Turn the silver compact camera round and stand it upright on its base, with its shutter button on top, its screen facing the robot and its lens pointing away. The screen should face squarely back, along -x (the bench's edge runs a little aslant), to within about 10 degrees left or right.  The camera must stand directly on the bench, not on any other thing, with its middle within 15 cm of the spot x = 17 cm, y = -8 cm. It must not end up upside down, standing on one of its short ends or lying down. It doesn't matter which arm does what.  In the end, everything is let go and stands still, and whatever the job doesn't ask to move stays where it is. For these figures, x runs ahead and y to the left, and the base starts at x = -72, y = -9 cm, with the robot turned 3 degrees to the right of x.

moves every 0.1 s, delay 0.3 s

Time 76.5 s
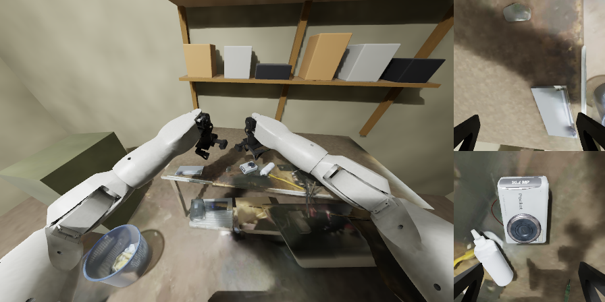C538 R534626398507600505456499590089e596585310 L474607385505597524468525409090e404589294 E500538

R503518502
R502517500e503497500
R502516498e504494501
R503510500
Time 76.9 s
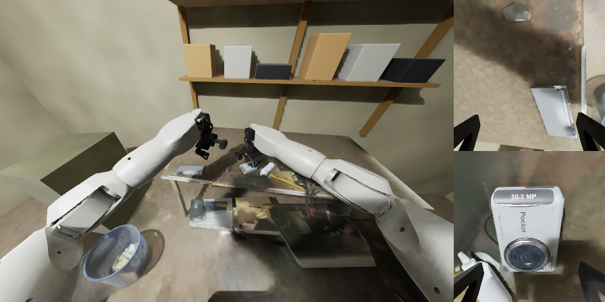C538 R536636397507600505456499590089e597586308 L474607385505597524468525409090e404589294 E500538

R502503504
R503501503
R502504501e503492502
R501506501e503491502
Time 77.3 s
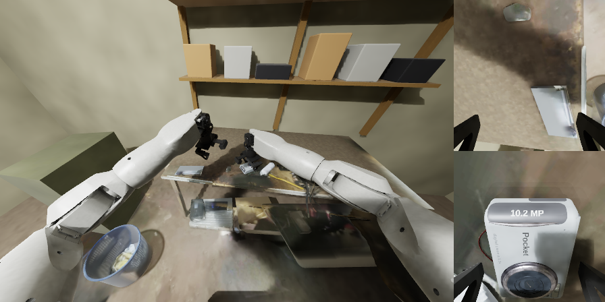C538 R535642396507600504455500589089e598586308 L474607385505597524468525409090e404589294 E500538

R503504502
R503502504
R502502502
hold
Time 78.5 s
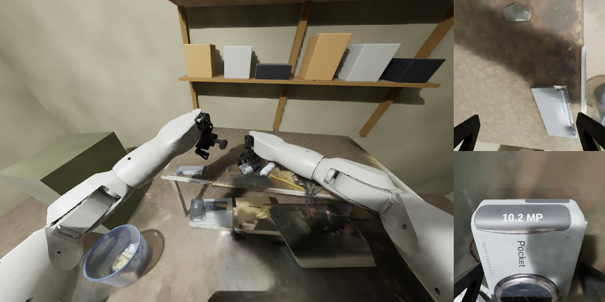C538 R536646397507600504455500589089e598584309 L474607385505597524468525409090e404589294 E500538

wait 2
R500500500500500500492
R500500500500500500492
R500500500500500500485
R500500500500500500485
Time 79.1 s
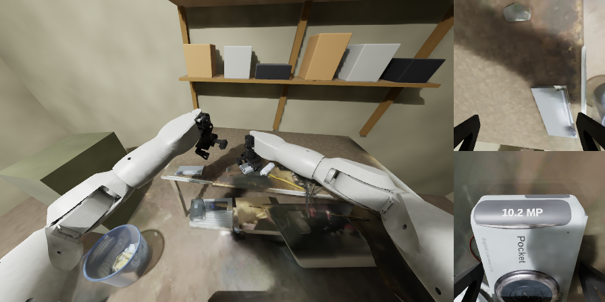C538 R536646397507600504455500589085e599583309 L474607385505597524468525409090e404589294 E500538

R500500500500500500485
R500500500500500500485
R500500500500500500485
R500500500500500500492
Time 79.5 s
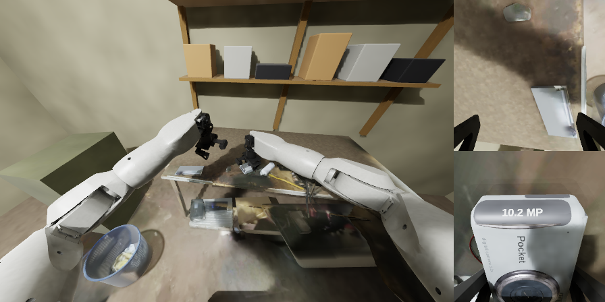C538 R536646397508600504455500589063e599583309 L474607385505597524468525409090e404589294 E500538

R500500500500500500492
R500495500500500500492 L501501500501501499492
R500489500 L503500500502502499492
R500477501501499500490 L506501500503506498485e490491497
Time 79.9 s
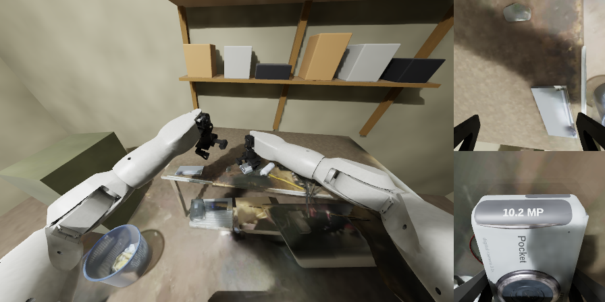C538 R536646397508600504455500589063e599583309 L474607385505597524468525409090e404588294 E500538

R499466502501498501490 L510503499505509497485e487490496
R497463503503494503490e512476503 L510501499507512496485
R496465504505491504490e515476502 L511497501509514495493
R497473505507487504490 L514501498508515495500
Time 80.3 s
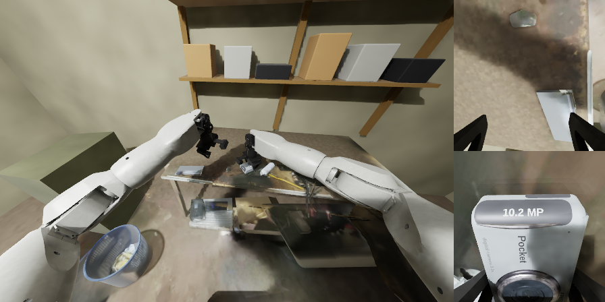C538 R537641396508600504454500589063e601581309 L478608385511596527463529412067e402588293 E500538

R496482505508485506490 L515508495507515495500e491505490
R494489502507484506490 L516509495507515495500e491506490
R495492500506484506490 L513505497508514495500
R494492501507484506490 L514504498508514495500
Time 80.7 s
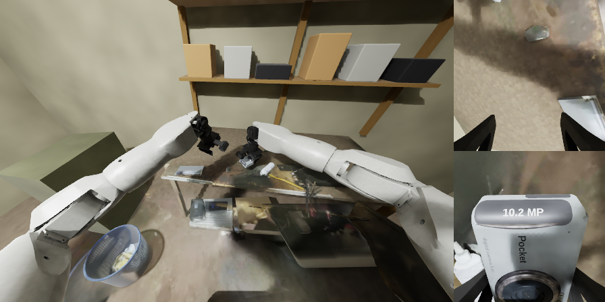C538 R534630398499599513440489579063e606575309 L483605386525589537449545427060e399588290 E500538

R494492502507484506490 L514505497508515495500
R495491502507484506490 L515505497508515495500
R494490502508484507490 L514505497508515495500
R494491502508484507490 L514505497508515495500
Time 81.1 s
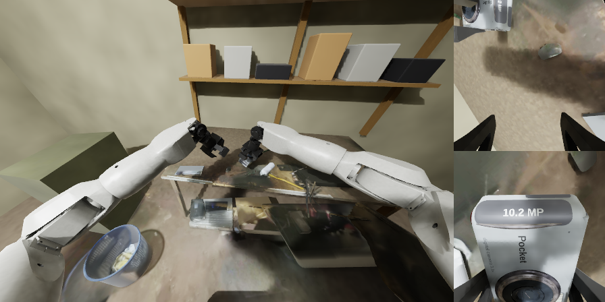C538 R531627398486597520425476562063e612575307 L490606386540582541439557445060e396591287 E500538

R495491502507484506490 L514505497508514495500
R494491501507484506490 L514505498508514495500
R493490501507483506490 L514505498508514495500
R493490501507483506490 L513505499508514495500
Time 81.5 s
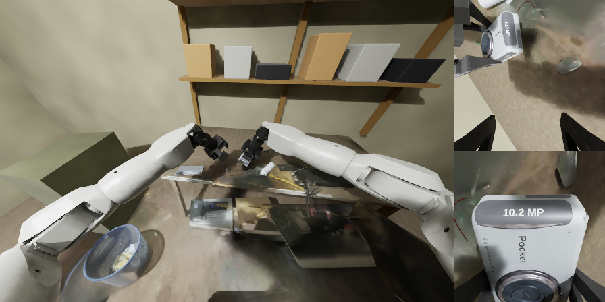C538 R528625399472592526416463540063e616576304 L496606385555573541435568467060e395593285 E500538

R494491502507484506490 L514505498508514495500
R497494502504491504490 L509505498505509498500
R498495501503493504490 L508505498504507498500
R495493501505491504490 L512502498505509497500
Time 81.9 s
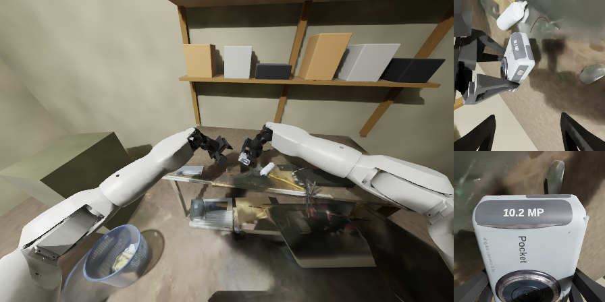C538 R524621399457587526413453514063e619576303 L501606384569563537436576490060e395595284 E500538

R496493501505490504490 L512504498504509497500
R498495501503494503490 L508505498502506498500
R498495501502495503490 L508504498503506498500
R497494501503493503490 L509503498504507498500
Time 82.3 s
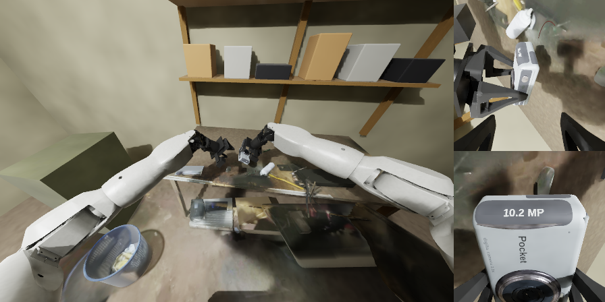C538 R523620399450583525414448500063e620576302 L504606384574558533438578502060e396596283 E500538

R496494501503492503490e501491502 L509504498503506498500
R497495501503494503490e502489502 L508503498502505498500
R499492503503496501490 L507503498502505499500e499494503
R500490504502498501490 L504503499501503500500e498493503
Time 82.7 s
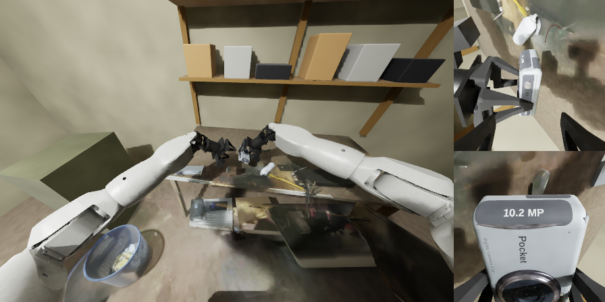C538 R521619399444580523417445491063e620576302 L506607384578554530441580510060e397597284 E500538

R499492502
R498494501 L500496501
R498496500
R498496500
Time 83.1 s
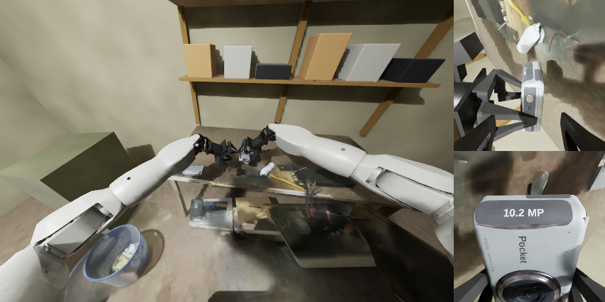C538 R522618400443579523418445487063e621574302 L509608383581553527443581513060e398597285 E500538

R498496501
R499496501
R498496500
R498495500
R498496500
R499496501
R499496501
R498496501
R498496500 L506505503
R498495500 L511510506
R498496500 L516513508
R499496501 L522513506
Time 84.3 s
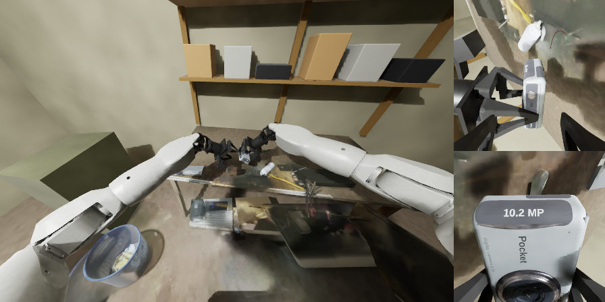C538 R522618400443579523418445487063e621574302 L509608384580553527442580514060e399597286 E500538

R499496501 L521511505e511497510
R499496501 L516509505e507494509
R498496500 L510504506
R498496500 L506496508
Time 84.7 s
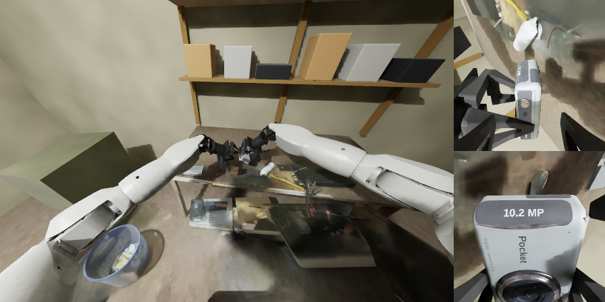C538 R522618400443579523418445487063e621574302 L515614386580553526442580514060e403598288 E500538

R499496501 L507498505
R499496501 L508502503
R499496501 L508503503e502493505
R499496501 L508503503e501492506
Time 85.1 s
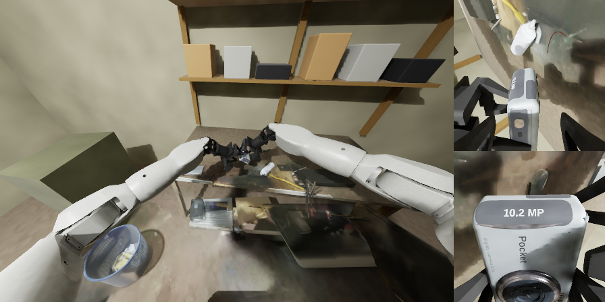C538 R522618400443579523418445487063e621574302 L518616388580554526441580514060e405597290 E500538

R498496500 L506501505
R498496500 L503496506
R499496501 L503496503501499498492
R499497501 L503497501500500498492
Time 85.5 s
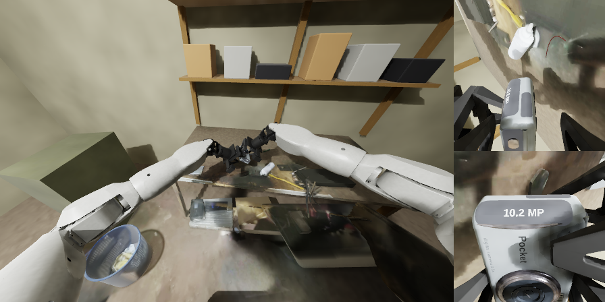C538 R522618400443579523418445487063e621574302 L520619388580555526441580514060e406596291 E500538

R498497500 L502498501500500499485
R498496500 L502499500500500499485
R499496500 L502498500500500499485
R499496501 L502499500500500500485
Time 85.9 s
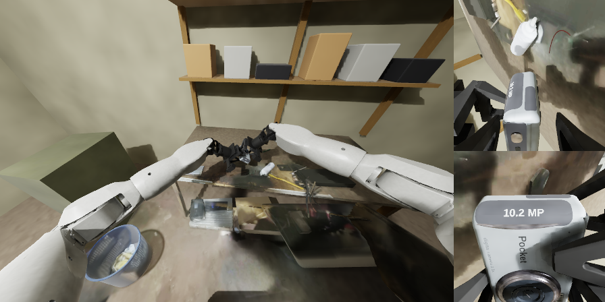C538 R522618400443579523418445487063e621574302 L520618389580554527442580514046e406596292 E500538

R499497501 L501500500500499500485
R499497500 L500500501500499500485
R498497500 L499501500500500500492
R498497500 L499501501500499500492
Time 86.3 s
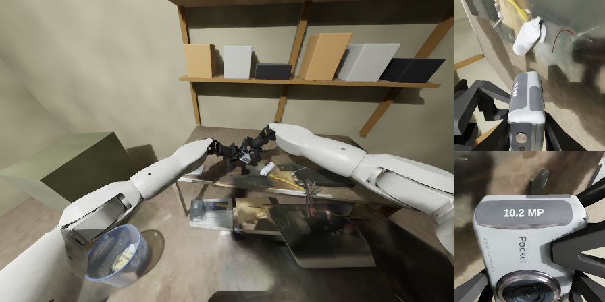C538 R522618400443579523418445487063e621574302 L521617389581553527443581514030e406596292 E500538

R499497500 L500501500500499500492
R499497500
R499497500
R498496500
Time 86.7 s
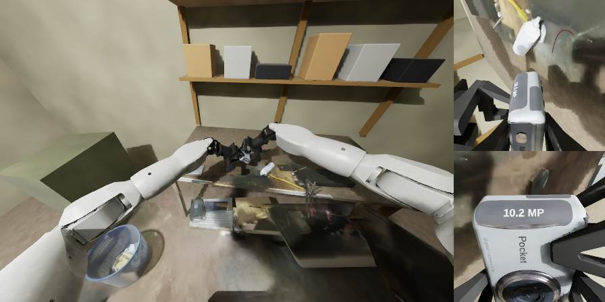C538 R522618400443579523418445487063e621574302 L521617389581553527443581514030e406596292 E500538

R499497500
R499497501
R498497501
R498497500
R499497500
R499498500
R498498500
R498498500
R499498500
R500498500
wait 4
R499499500500500501523
R499499500500500501523
R500500500500500500516
R502506500 L501497500
R502508499 L501498500
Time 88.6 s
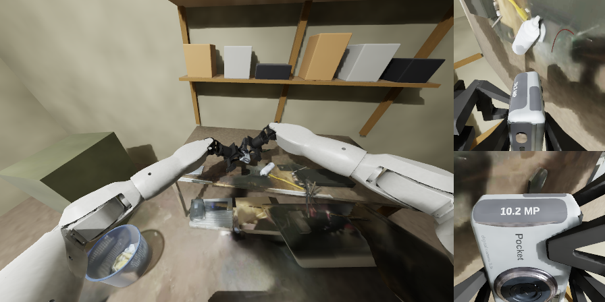C538 R521616400441578523419443486082e621574302 L521618389580554528441580514030e406596292 E500538

R503508499 L501498500
R503507500
R505504498
R508501497
R513492495
R519485494501500499500e518482493
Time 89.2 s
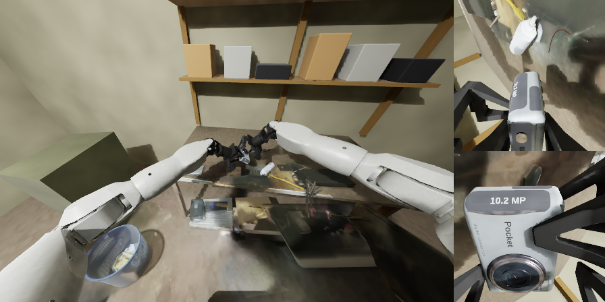C538 R521615400442578523419443486084e622573302 L520619390580553528442580513030e406596292 E500538

R524478494504500499500e524478489 L498500500499499501490e496492502
R529473495506501498500 L497501500498497502490e495490502
R524480497504502499500 L498497501499498501490
R522487496505501499500 L494493503497494501490
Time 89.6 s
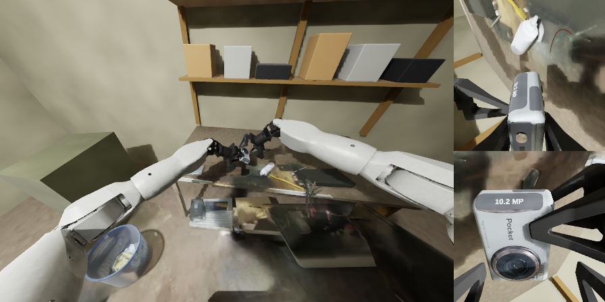C538 R525609397441578523419444484084e626569300 L521619389580553527442580513030e406596292 E500538

R521489495506501498500 L491495502495490503490
R516494494505501498500e516488488 L489497500493486504490
R512496496503501499500e512487492 L488497500492485505490
R510498500 L487497500491485505490
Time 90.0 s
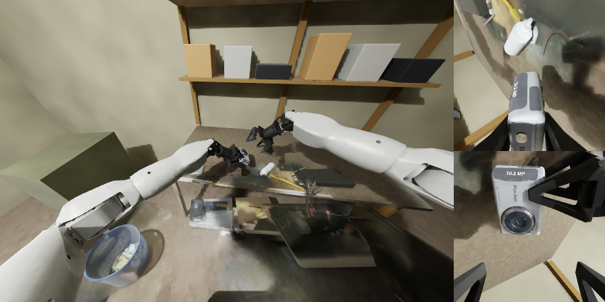C538 R533598396441575531419445480084e634563295 L519621389575559531438578503030e405594292 E500538

R506501502 L487497500492485505490
R505507501 L487497500492484505490
R504508501 L487497500492484506490
R503509501e501493500 L488497500491485505490
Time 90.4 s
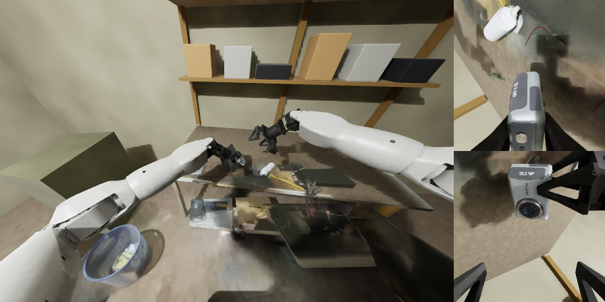C538 R535595395441573533419445479084e637560293 L514622389562569538434572478030e404593292 E500538

R503509500e501492500 L489497501492485505490
R504505501 L489497501492485505490
R503501502 L489497500491485506490
R503504501 L492497499491485505490
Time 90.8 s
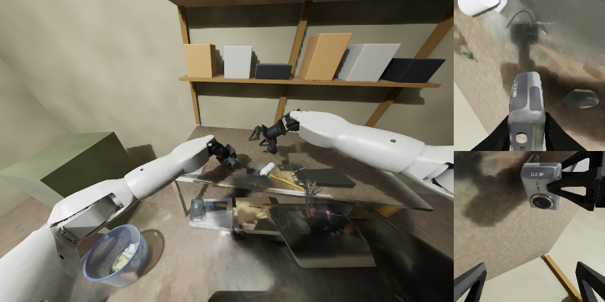C538 R535597394442574533419446479084e638559293 L506623389546579541436561453030e404591292 E500538

R503508500 L492497500492485505490
R503508500 L491499499492485506490
R503508500 L490500499491485506490
R503508500 L490499500491485506490
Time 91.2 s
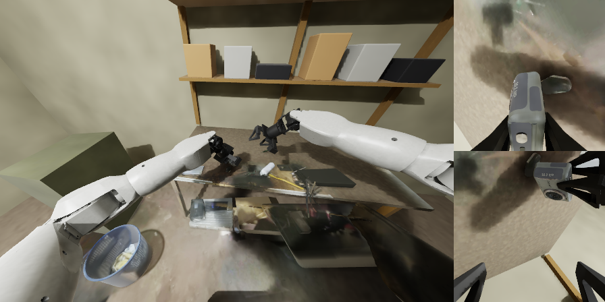C538 R535595395441574533419445478084e638558293 L501623388530587538445549432030e406590295 E500538

R503506501 L490498501491485506490
R502505500 L491498501492485506490
R501503500 L490498501492485506490
R501503500 L489499501492485506490
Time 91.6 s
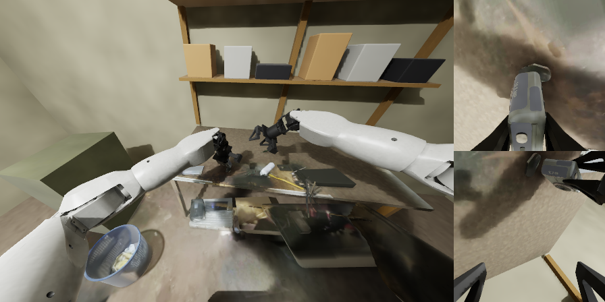C538 R535596395441574533419445479084e638558293 L495625387513595530458533415030e409587298 E500538

R501503500 L489499501491484506490
R501503500 L489498501492484506490
R501502500 L490497501492485506490
R501503500 L489499501492486506490e508475512
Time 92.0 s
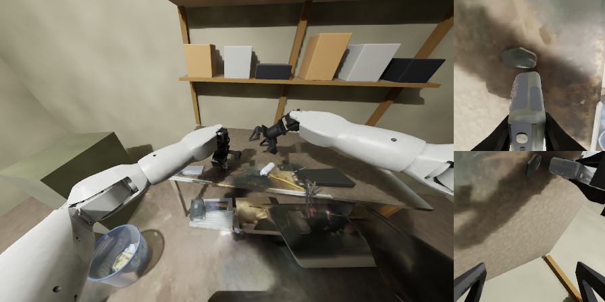C538 R535596395441574533419445479084e638558293 L490626387500598518477518404030e413583302 E500538

R500502500 L490500501492486506490e508472512
L492502502494488505490
L495505505497491503490
L498508501498496501490
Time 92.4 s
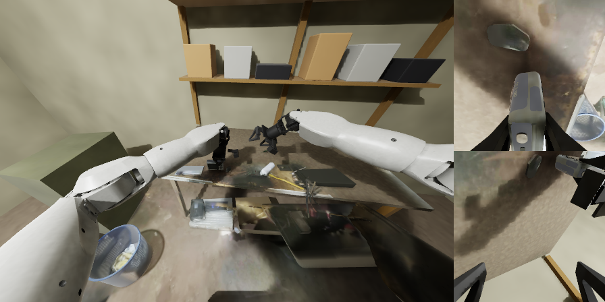C538 R535596395441574533419445479084e638558293 L485630385488599503497503400030e416578305 E500538

L500512498e501490503
L500512498499499501490e500488503
L499506499
L501499504
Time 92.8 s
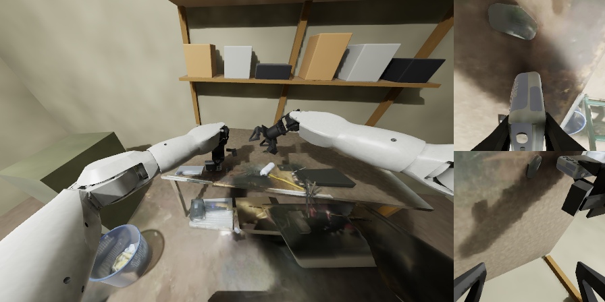C538 R535596394441574533419445479084e638558293 L483633387487599500505501400030e418575307 E500538

L501501503
L501502501e502492503
L501505499e501492503
L501503499
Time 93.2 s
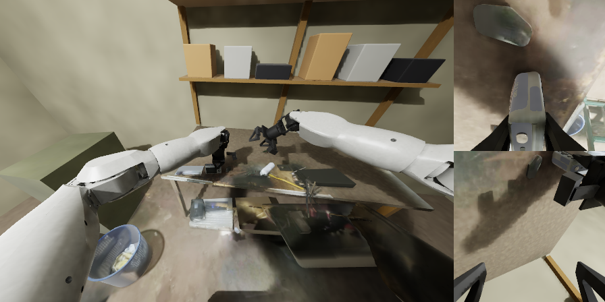C538 R535597394442574533419445479084e638558293 L483636387485599499506500400030e418573307 E500538

L501504500
L501504500
L501503500
hold
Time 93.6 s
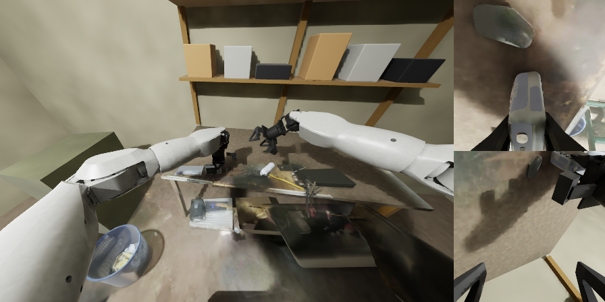C538 R535597394442574533419446479084e638558293 L483637387485599500506501400030e418572308 E500538

L501502499
L501502499
L501502499
hold
L501502499
hold
L501501499499500500531
L501501499499500500531
L500500499499500500522
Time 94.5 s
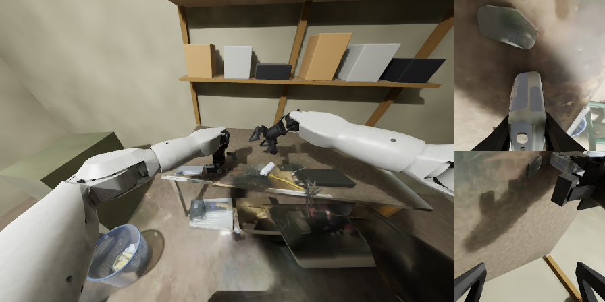C538 R535597394442574533419446479084e638558293 L483637387485599500506501400030e418572308 E500538

hold
hold
L499501498
L500501498
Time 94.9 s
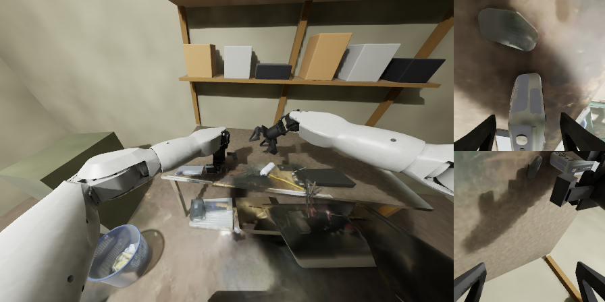C538 R535597394442574533419446479084e638558293 L484637388485599500506501400060e419572308 E500538

L500494499
L501488499
L503474500
L505459502
L507451503
L507450504e500463505
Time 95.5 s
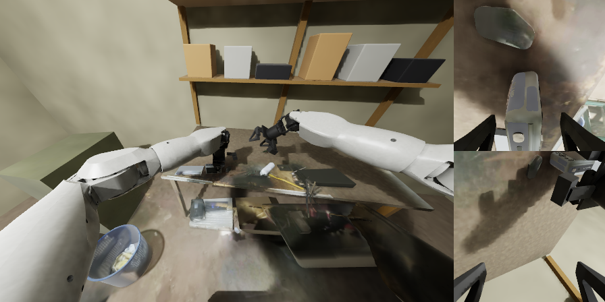C538 R535597394442574533419446479084e638558293 L483635386485599498506499400060e419569309 E500538

L505464502e500469504
L503474502
L502487501
L500497499
